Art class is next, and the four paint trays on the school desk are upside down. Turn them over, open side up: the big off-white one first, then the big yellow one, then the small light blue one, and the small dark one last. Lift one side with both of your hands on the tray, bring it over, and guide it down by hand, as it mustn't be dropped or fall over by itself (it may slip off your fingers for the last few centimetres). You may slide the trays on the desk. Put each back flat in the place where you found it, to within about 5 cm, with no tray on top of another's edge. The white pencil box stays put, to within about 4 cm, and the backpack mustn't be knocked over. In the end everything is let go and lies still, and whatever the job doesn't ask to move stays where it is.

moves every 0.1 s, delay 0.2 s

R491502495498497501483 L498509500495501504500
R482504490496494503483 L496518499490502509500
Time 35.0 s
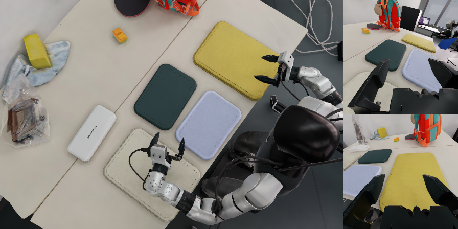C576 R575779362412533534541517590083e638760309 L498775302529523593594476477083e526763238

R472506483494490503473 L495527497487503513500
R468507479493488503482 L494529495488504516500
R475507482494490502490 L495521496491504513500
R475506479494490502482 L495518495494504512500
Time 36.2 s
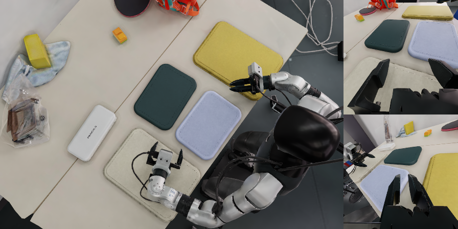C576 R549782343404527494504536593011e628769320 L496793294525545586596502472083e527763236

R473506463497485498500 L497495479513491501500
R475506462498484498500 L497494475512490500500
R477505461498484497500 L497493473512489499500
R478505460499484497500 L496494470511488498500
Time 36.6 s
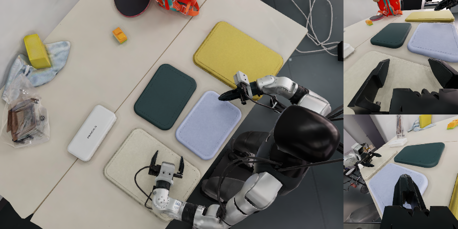C576 R539784332407527477489539591000e621772325 L496794287517534592598505480083e532765233

R478505459500484497500 L497495467510486497500
R481505461501485497500 L497496467508486497500e513496484
R482505460503484496500 L497496464506485497500e513493482
R484505458505484496500 L496496462505485496500
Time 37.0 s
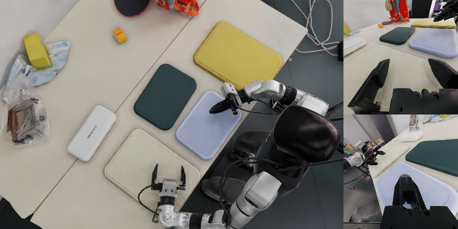C576 R532784321412529462475540588000e614775328 L496794278506525597600504493083e537766229

R486505461505485497500 L496497465504486495500
R488506461506485497500 L494495462502485495500
R488506460508484497500 L494495458500484494500
R490505465507486497500 L494496463500486494500
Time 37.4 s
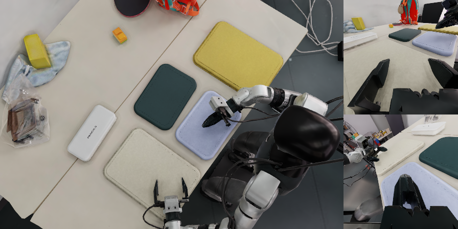C576 R525786307422534448460536584000e603776330 L495793265489519598599498512083e542764223

R492507464509486497500 L492494464499485494500
R492508462511485497500 L491496460498484492500
R494506469509488498500 L493497468498487493500
R496510470511488498500 L492500470497487492500
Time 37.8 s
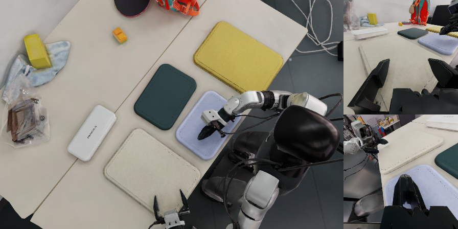C576 R521788295432542440448530580000e594776331 L494793253475522594596490527083e545761219

R496512470513488499500 L492503469495486489500
R496508475511490500500 L494502474495488491500
R499513480512491499500 L496507480496489490500
R499514483513491499500 L497510485496491490500
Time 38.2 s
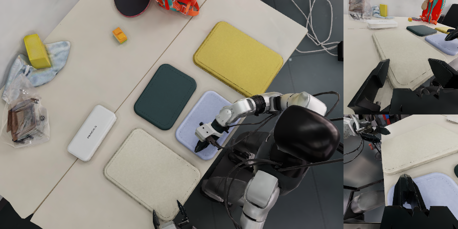C576 R520791285442551437438522575000e585775329 L491793243464529589589482541083e547758216

R498512483513491499500 L497511485495491489500
R499513490511494499500 L500511489496493490500
R500513496509496499500 L502511493497495491500
R499511498508497499500 L502510496498497493500
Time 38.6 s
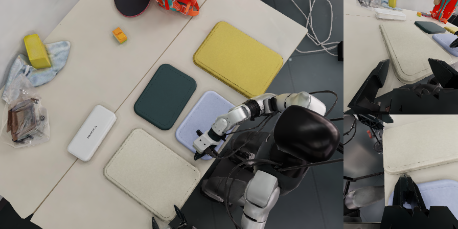C576 R519795280448559438432515571000e580773328 L490796239460536584583476550083e547756215

R498508497507498500500 L502509496497497494500
R498506497506498500500 L502508495497497495500
R499507499506498500500 L502507496497498495500
R500509501507498499500 L502507495498498495500
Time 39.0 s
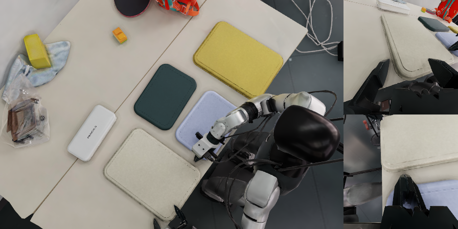C576 R520800279452566442430510570000e577773327 L491799238459541582578469554083e548755214

R501510502507499499500 L502507496498498495500
R501509503505499498500 L502507495498498496500
R501507504504500498500 L503507494498498496500
R501506504503500498500 L504506494498498497500
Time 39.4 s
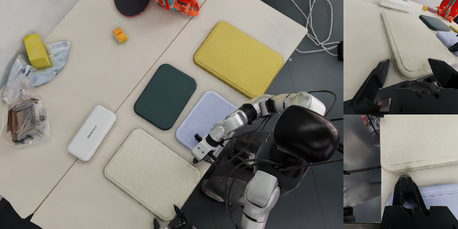C576 R519801278452567444428507569000e576772326 L491800238460543581577468555083e547755214

R502505504504500498500 L504506494498498497500
R502505504504500498500 L504506494498498497500
R502505505504500498500 L504506494498498497500
R502505504503500498500 L504506494498498496500
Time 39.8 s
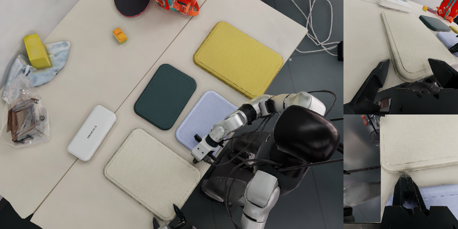C576 R519801278452568444428507569000e576772326 L490800239460543581577468555083e547755214

R502505504503500499500 L504506494498498496500
R502505504503500499500 L504506494498498496500
R502505504503500499500 L504505494498498497500
R502504503503500498500 L504505494498498497500
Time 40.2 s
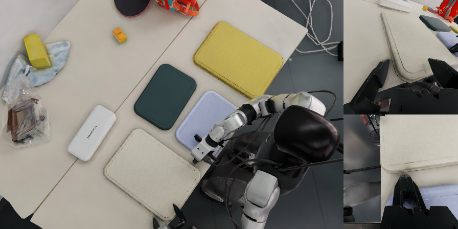C576 R519801278452568444428507569000e576772326 L490800239460543581577468555083e547755214

R502504503503500498500 L504505494498498497500
R502505504503500498500 L504505494499498497500
R502505504503500498500 L505505494499499497500
R500505502506498500500 L507504497499499495500
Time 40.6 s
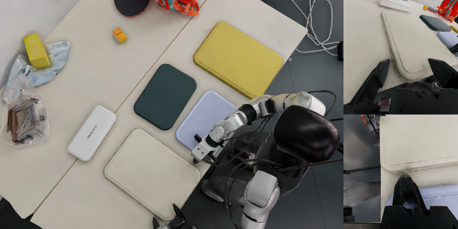C576 R519802278452568444428506569000e576772326 L490800239460543581577468555083e547755214

R498505500508495502500 L508503501499499493500
R496502496508493503500 L511503505500499493500
R496500492506493504500 L512503508501500494500
R497495488503492505500 L514503510502501495500
